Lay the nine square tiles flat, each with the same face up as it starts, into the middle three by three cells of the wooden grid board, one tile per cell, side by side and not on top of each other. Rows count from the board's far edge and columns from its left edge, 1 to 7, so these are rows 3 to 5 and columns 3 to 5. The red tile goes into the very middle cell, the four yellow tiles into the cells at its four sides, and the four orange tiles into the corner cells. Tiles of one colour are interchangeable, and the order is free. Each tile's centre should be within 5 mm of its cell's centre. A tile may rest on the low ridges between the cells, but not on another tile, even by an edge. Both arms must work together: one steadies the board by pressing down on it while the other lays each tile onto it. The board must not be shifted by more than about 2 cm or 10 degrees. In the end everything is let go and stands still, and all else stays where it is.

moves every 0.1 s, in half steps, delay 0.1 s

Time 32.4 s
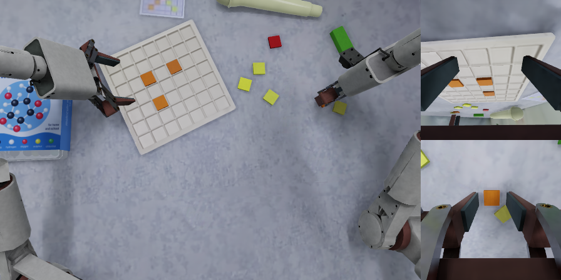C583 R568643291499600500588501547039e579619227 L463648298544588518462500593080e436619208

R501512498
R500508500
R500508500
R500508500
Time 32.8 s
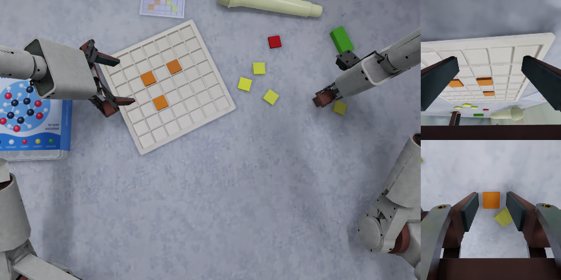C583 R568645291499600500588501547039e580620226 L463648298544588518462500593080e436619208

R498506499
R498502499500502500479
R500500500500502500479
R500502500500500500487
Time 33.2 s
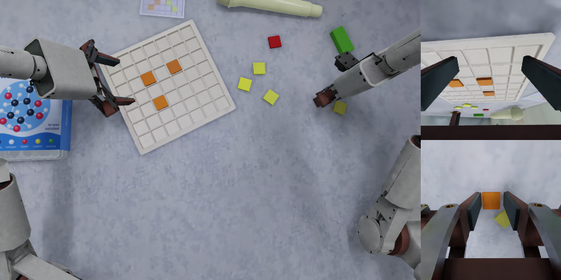C583 R569646291500600500589500546026e580620225 L463648298544588518462500593080e436619208

R500502500500500500493
R500500500500500500493
R500500500500500500493
R500490500
R500480500
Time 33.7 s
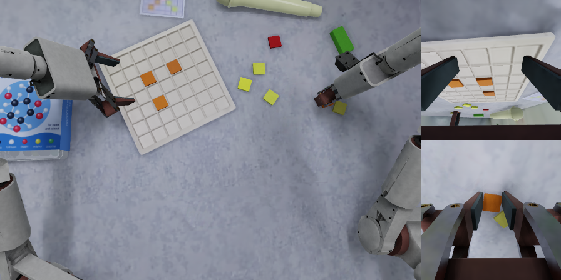C583 R569646291499600500589501546026e580620226 L463648298544588518462500593080e436619208

R499476502
R496474502500504500490
R492478502
R486482503
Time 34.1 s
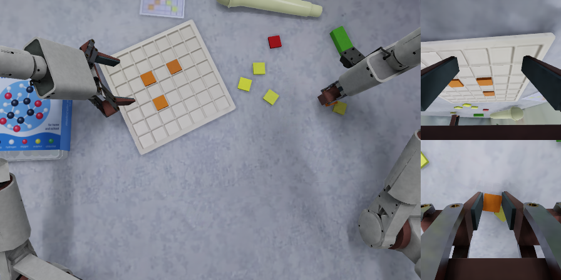C583 R568641291499600499589501545026e579619228 L463648298544588518462500593080e436619208

R492490502
R497496501
hold
hold
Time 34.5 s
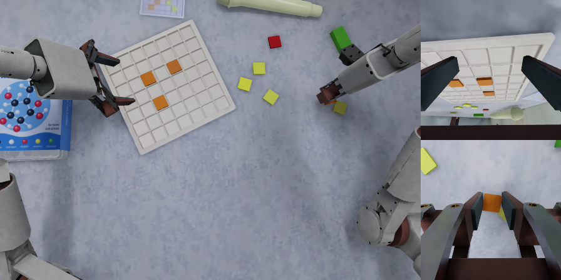C583 R567640291499600499589501545026e578618230 L463648298544588518462500593080e436619208

hold
R492498504e499498502
R463496516503496502490e492494512
R425492528505492503490e485488521
R393488533505492503490e477478533
R369486532504492505490e473472540
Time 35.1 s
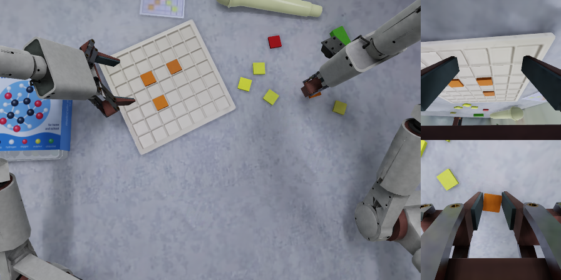C583 R555638295498600502588501547026e576616233 L463648298544588518462500593080e436619208

R354486526502490504490e469466545
R347488514502492504490e467462548
R354492501e468458546
R366498493498498499490e467454548
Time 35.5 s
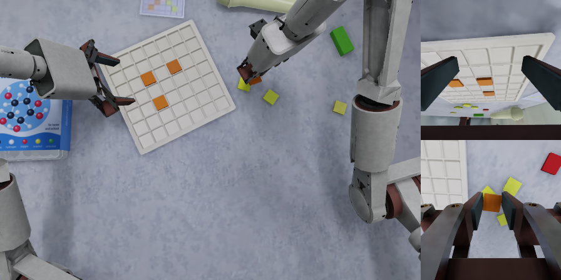C583 R523636300493600503586504551026e569609242 L463648298544588518462500593080e436619208

R383504487496500495490e468452546
R404510485497504493490e472454541
R425512485497506493490e476460535
R447512488497508493490e479466527
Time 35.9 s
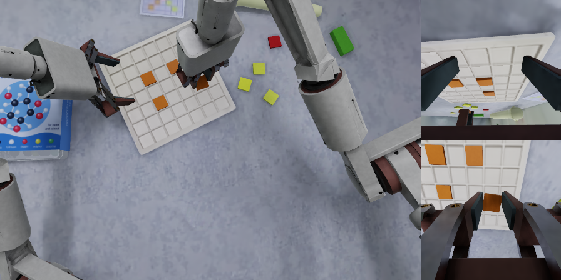C583 R497638296497600500588503548026e563599252 L463648298544588518462500593080e436619208

R464508492499506494490e485474519
R482506495499504497490e492484512
R496502499e497494505
hold
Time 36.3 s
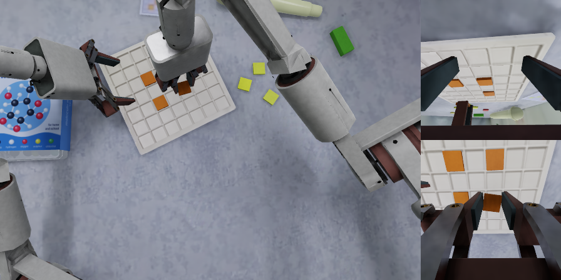C583 R492639295499600499589501545026e561595255 L463648298544588518462500593080e436619208

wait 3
R503510499501486498490
R506518502500474500490
R508516503500478500490
R506512502500492500490
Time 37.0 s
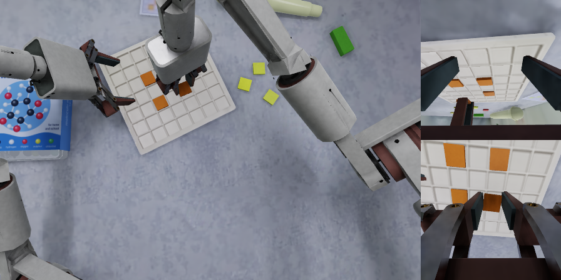C583 R492642295499600500582501557026e562595255 L463648298544588518462500593080e436619208

R501512498
R500510500
R500510500
R500508500
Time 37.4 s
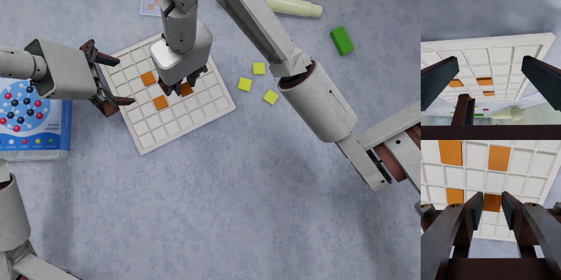C583 R492643295499600500582501557026e563596255 L463648298544588518462500593080e436619208

R501506498
R500504500500498500514
R500502500500498500509
R500500500500500500506
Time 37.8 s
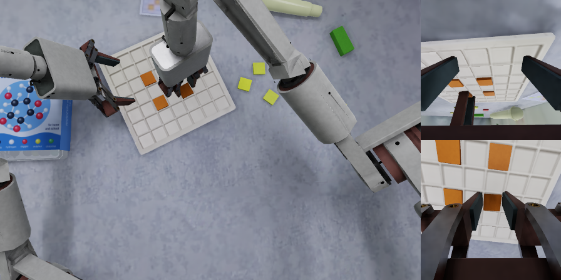C583 R492645295499600500582501557031e563596255 L463648298544588518462500593080e436619208

hold
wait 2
R500490500
R500480500
R502478501500516500506
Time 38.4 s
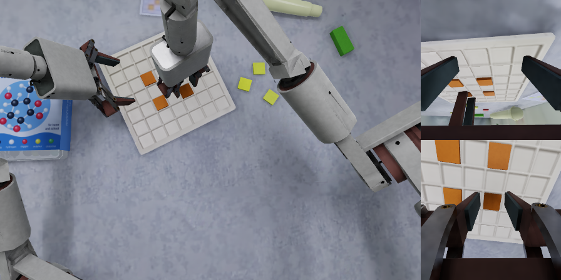C583 R493643295499600500582501557035e562596255 L463648298544588518462500593080e436619208

R504480501500532500506
R507484500500534500500e488506489
R509488501500534500500e491508489
R504494498500520500500
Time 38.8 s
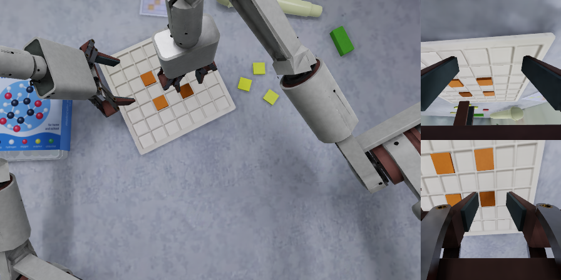C583 R495639296500600500594500534040e561596254 L463648298544588518462500593080e436619208

hold
hold
hold
R516500501499510502500e509506497
R558502508499534502500e536524490
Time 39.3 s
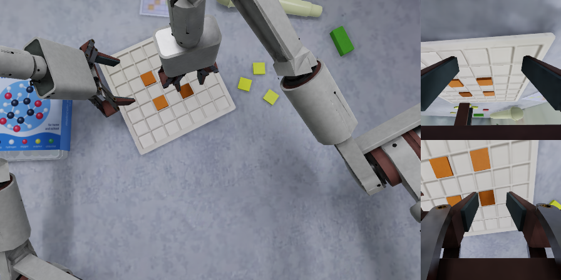C583 R495639295499600500595501531040e562597253 L463648298544588518462500593080e436619208

R605504514499558502500e560538483
R630504512500570500500e573546475
R626506507499566497500e567540473
R587504501498542499500e547526481
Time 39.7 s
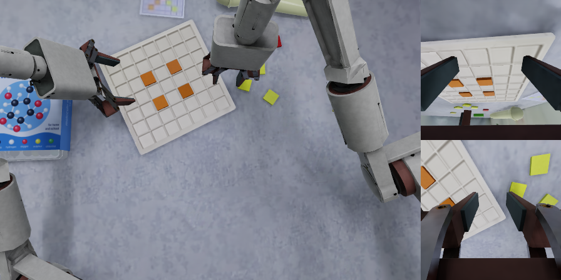C583 R517639298499600500599501487040e572604250 L463648298544588518462500593080e436619208

R534502499500516500500e520512492
R506502499
hold
hold
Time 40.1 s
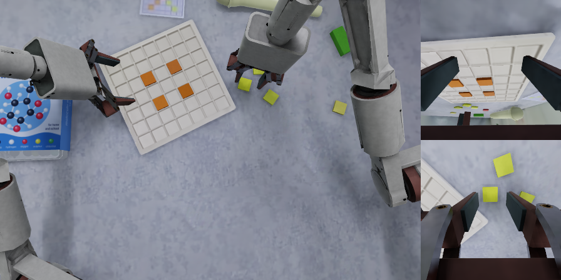C583 R525640298500600500596500474040e578607248 L463648298544588518462500593080e436619208

hold
R499510502
R499522502
R500516500
R501514498
R500518500
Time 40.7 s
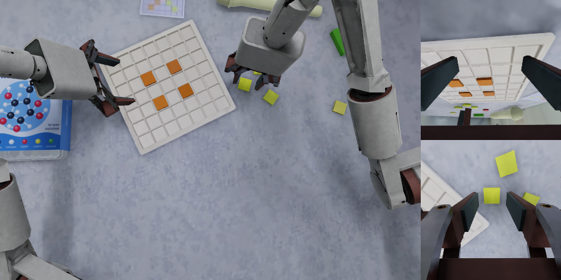C583 R524643298499600500596501474040e578608247 L463648298544588518462500593080e436619208

R500512500
R501508498
R500510500
R500508500
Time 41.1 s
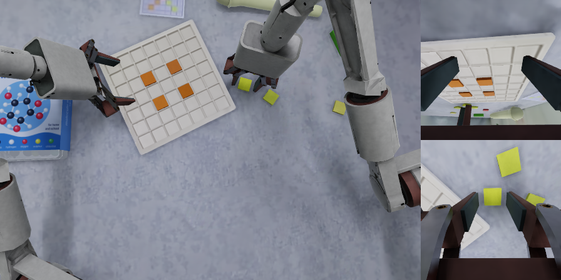C583 R524645298499600500596501474040e578609246 L463648298544588518462500593080e436619208

R501506498
R500504500500500500479
R500502500500500500479
R500500500500500500487
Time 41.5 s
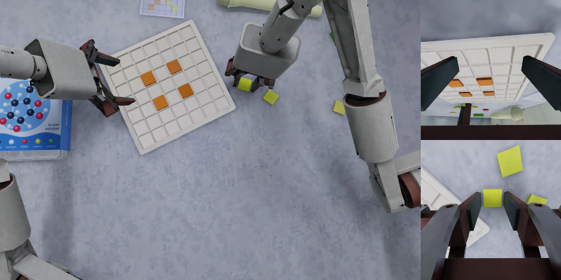C583 R524646298499600500596500473028e578609245 L463648298544588518462500593080e436619208

R500500500500500500494
R500500500500500500493
R500500500500500500493
R500500500500500500493
R500490500
R500480500
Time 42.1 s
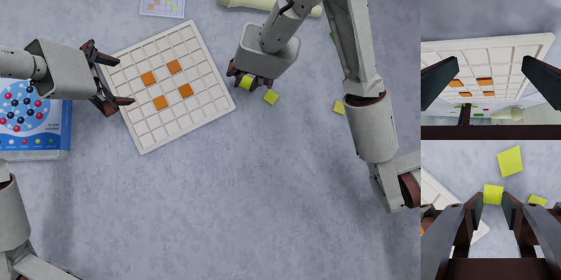C583 R525646298500600500596500473026e578609246 L463648298544588518462500593080e436619208

R497476501500484500490
R496474499500468500490
R492476502502466501490
R489480502502466501490
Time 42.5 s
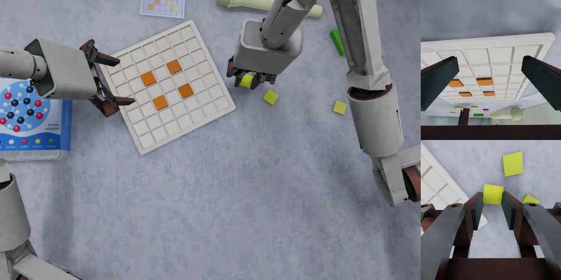C583 R523641297499600499599501489026e578607248 L463648298544588518462500593080e436619208

R494490501500482500490
hold
hold
hold
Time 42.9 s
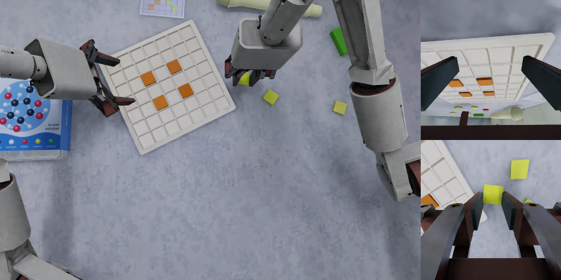C583 R522639297499600500600501501026e576604251 L463648298544588518462500593080e436619208

R477500501500494500490e485494504
R417500501499478502490e448476515
R352498496498460503490e409454523
R323496486499452502490e386438521
R329496477501454498490e384434513
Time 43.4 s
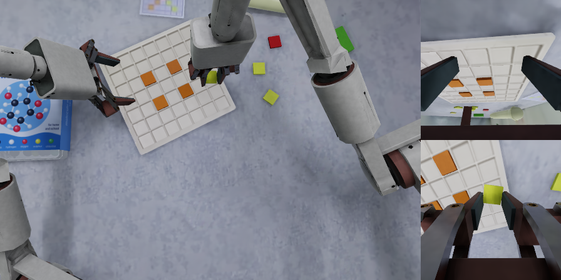C583 R496640297498600498596503526026e564597253 L463648298544588518462500593080e436619208

R362498475502462497490e402440505
R415496483502476497490e440460500
R468498493501492498490e477484499
R495498497
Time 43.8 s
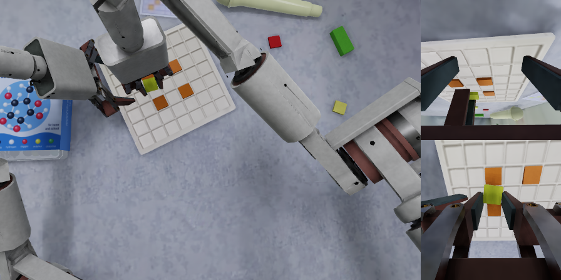C583 R476639293499600499589501545026e549588255 L463648298544588518462500593080e436619208

hold
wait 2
R506508499500490500490
R509514494500482500490
R511516495500484500490
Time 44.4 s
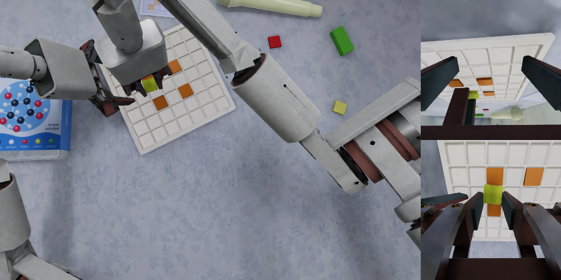C583 R477640292499600499586501551026e549589255 L463648298544588518462500593080e436619208

R509514497500486500490
R507512497500494500490
R501510498
R500508500
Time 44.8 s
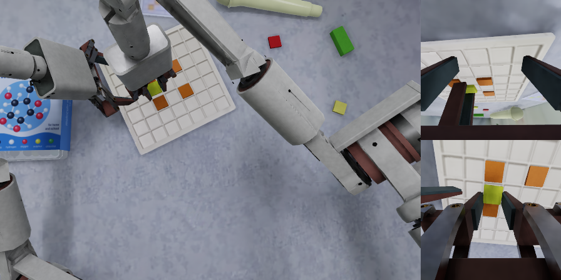C583 R478643292499600499583501556026e551590254 L463648298544588518462500593080e436619208

R500506500
R500502500500500500514
R501500498500500500509
R500500500500500500506
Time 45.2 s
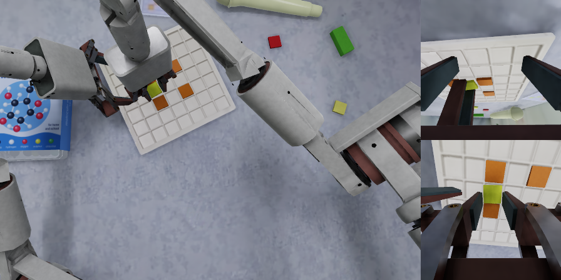C583 R478644292499600499583501556035e551591254 L463648298544588518462500593080e436619208

hold
hold
hold
R500490500
R500480500
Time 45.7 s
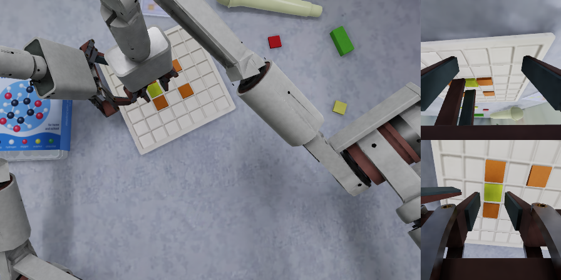C583 R478643292499600499583501556035e551590254 L463648298544588518462500593080e436619208

R502482501500484500506
R503484499500468500506
R509488501501466498500
R513490502501464498500
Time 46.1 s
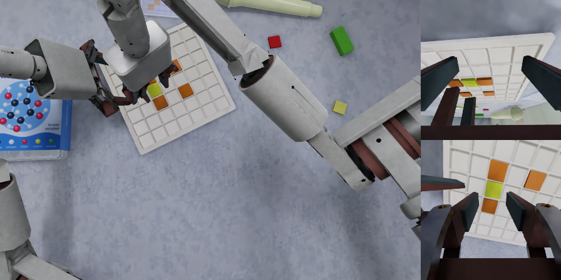C583 R478640291499600499573501568039e552589256 L463648298544588518462500593080e436619208

R509494501500480500500
Re499506494
Re496506492
hold
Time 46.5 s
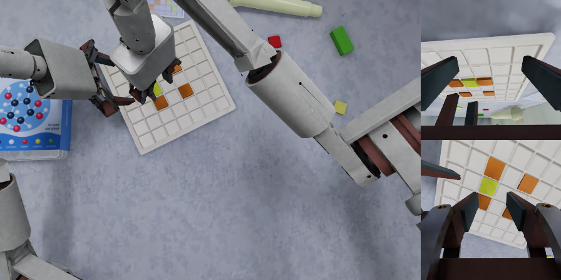C583 R481639292500600500564500576040e553589257 L463648298544588518462500593080e436619208

hold
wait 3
R507500500e505508496
R530498501501494503500e518526488
R563496504498488506500e537548477
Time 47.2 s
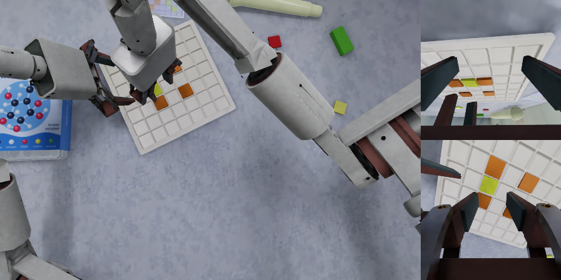C583 R482638292499600500563501578040e555591255 L463648298544588518462500593080e436619208

R598498506498488506500e551562465
R629500506499490504500e560570454
R655506504502494501500e566570446
R666510498e566566443
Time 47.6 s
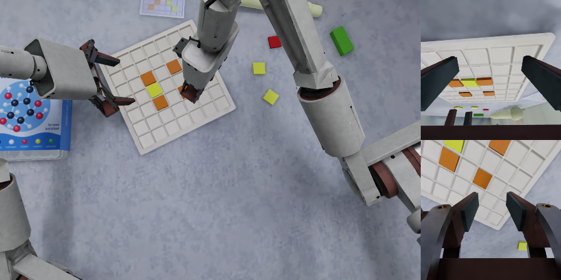C583 R510638294497600500554501584040e566604247 L463648298544588518462500593080e436619208

R659512488499504497500e559554446
R632512481499506494500e546540454
R581508485499506497500e528524470
R529504493e511508488
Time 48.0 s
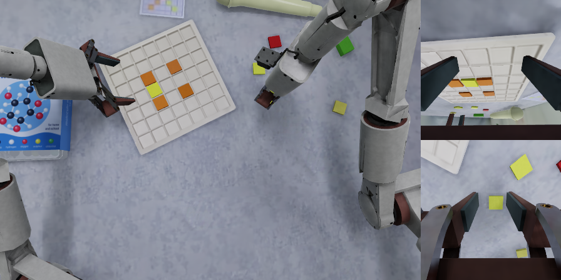C583 R538640291500600500557500582040e576613238 L463648298544588518462500593080e436619208

R506502499
hold
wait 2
R503510499
R508520498
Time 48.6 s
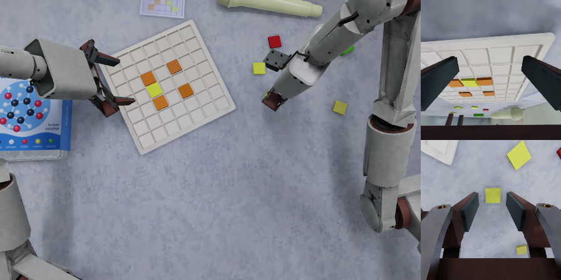C583 R538640291499600500557500582040e577615236 L463648298544588518462500593080e436619208

R507516497
R503514499
R500518500
R501512498
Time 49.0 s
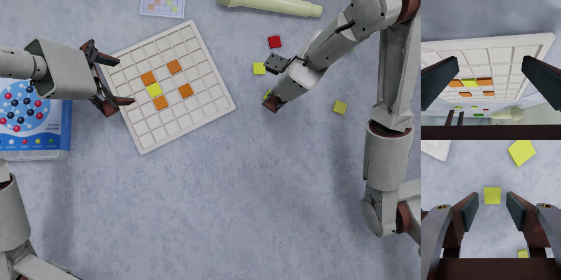C583 R539644291499600500557500582040e579616234 L463648298544588518462500593080e436619208

R501508498
R500508500
R500508500
R500506500
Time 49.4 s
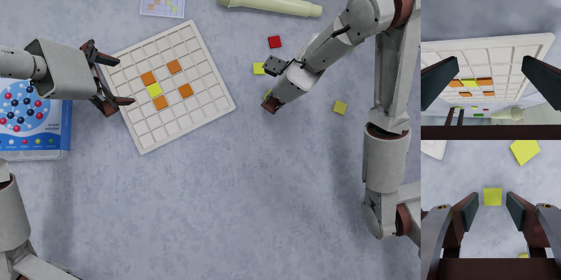C583 R539645291499600500557500582040e579617233 L463648298544588518462500593080e436619208

R500504500498498499479
R500502500498500499479
R502500501500500500487
R500500500500500500495
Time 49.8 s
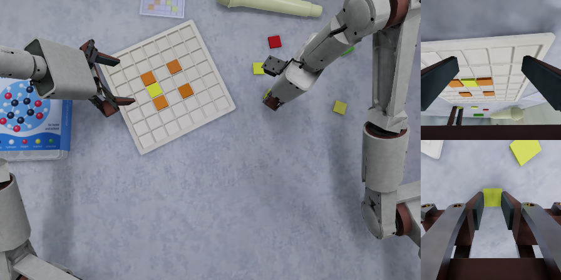C583 R539646291500600500557500582024e579616234 L463648298544588518462500593080e436619208

R500500500500500500495
R500500500500500500495
R500490500500500500505
R498480499
R497476501502484501500
R496474502502468501500
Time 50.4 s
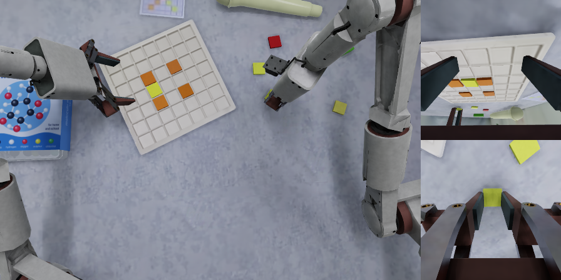C583 R539644291499600499554501584024e579616235 L463648298544588518462500593080e436619208

R492478504500466500500
R489480505500466500500
R495490504501482498500
hold
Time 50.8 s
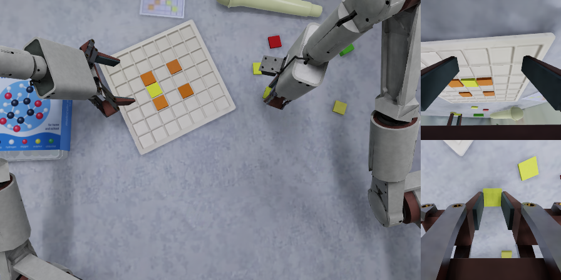C583 R537639291499600500532501595024e580613239 L463648298544588518462500593080e436619208

hold
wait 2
R489500505499496502500e495496504
R459500513499484502500e480486515
R423498525499470504500e461474529
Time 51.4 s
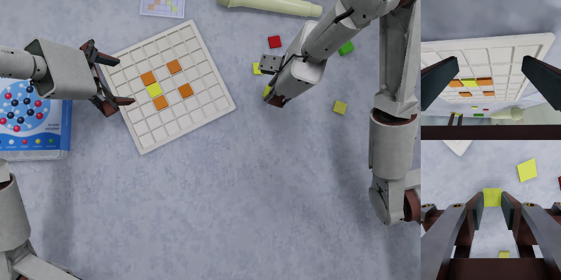C583 R536640292499600499529501596024e579612241 L463648298544588518462500593080e436619208

R391496532499460504500e445460538
R372496531499454502500e433448544
R363494527499450502500e426440544
R365496524502450501500e425436538
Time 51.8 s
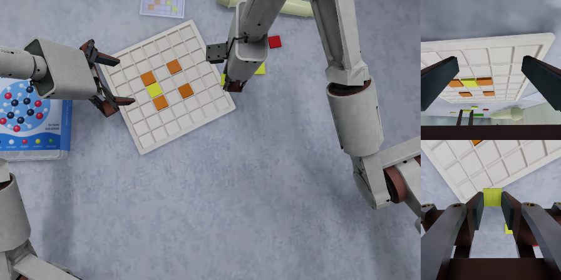C583 R507639299496600497492502600024e566602249 L463648298544588518462500593080e436619208

R377496517503454499500e429434533
R396498514502458497500e435436528
R417498511503466495500e443444519
R441498508503476495500e458456512
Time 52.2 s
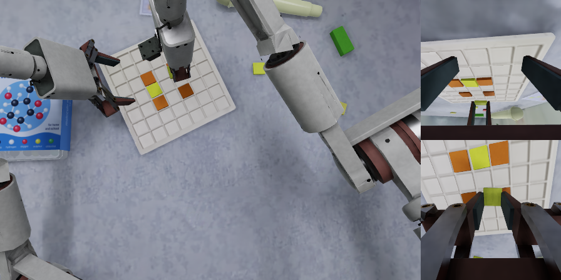C583 R484640303498600498461501592024e553590255 L463648298544588518462500593080e436619208

R468498505502486497500e477474506
R489498502e492492502
hold
hold
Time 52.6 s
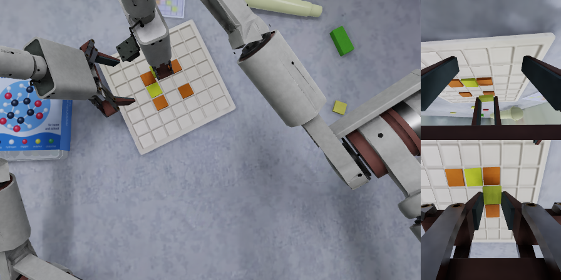C583 R480640303500600499456501590024e548585256 L463648298544588518462500593080e436619208

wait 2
R504506501500504500500
R511514502500506500500
R511516502500506500500
R508512503500506500500
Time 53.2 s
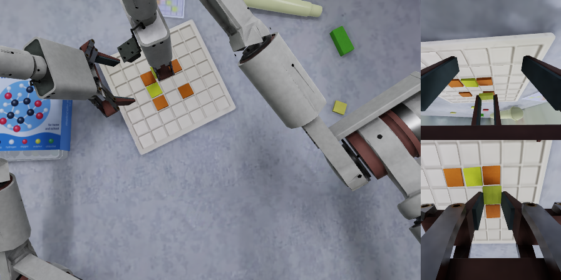C583 R481641303500600499458501591024e549586256 L463648298544588518462500593080e436619208

R504510501
R501510498
R500508500
R500506500
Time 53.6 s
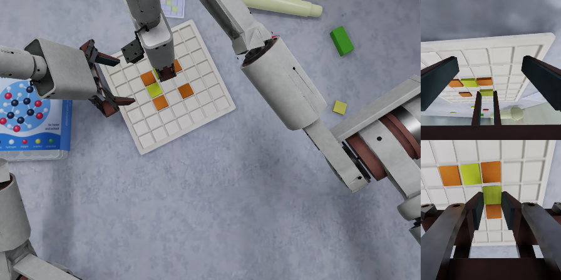C583 R481643304500600500459500591024e549587255 L463648298544588518462500593080e436619208

R501504498500500500514
R500502500500500500510
R500502500500500500507
hold
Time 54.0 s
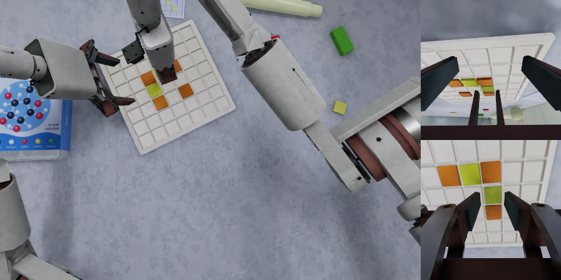C583 R481644303500600499459500591034e549588255 L463648298544588518462500593080e436619208

hold
hold
R502490501
R500480500
R502480501500516500506
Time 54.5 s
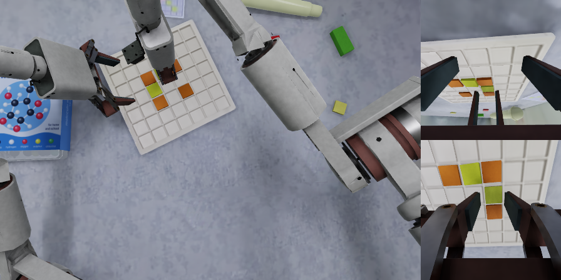C583 R482642303500600499459500591034e549587255 L463648298544588518462500593080e436619208

R504484501500532500506
R507488500500534500500
R510490500502534501500
R507496500501520503500
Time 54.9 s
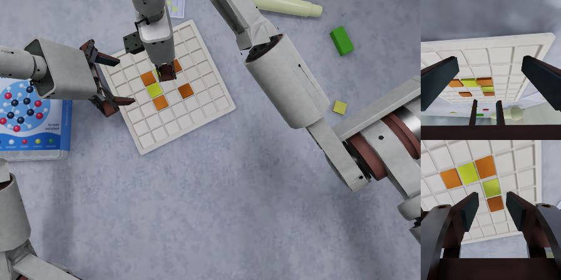C583 R483639304500600500485500599039e549587255 L463648298544588518462500593080e436619208

hold
hold
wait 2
R517500504e509506501
R564500512499502502500e538528497
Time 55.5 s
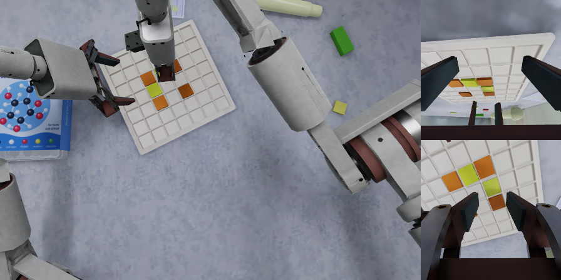C583 R485639304499600500487500599039e553591254 L463648298544588518462500593080e436619208

R625502520498504503500e573552492
R669506519499508502500e597566482
R687508510500512500500e604566472
R670508500501512498500e591554470
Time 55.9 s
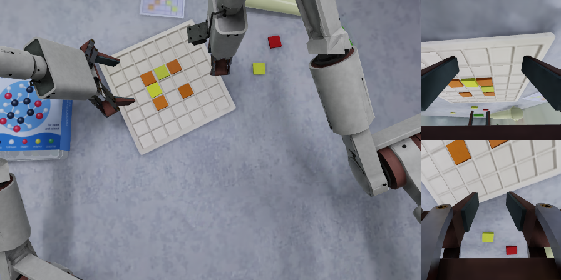C583 R513639307498600499490501600039e565599252 L463648298544588518462500593080e436619208

R613506498501508496500e559534477
R546504497e523512491
R507502500
hold
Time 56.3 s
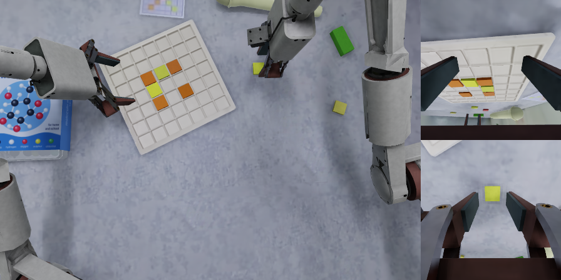C583 R533640307500600499495501600039e577606249 L463648298544588518462500593080e436619208

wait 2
R503510499
R503522499
R501516498
R500514500
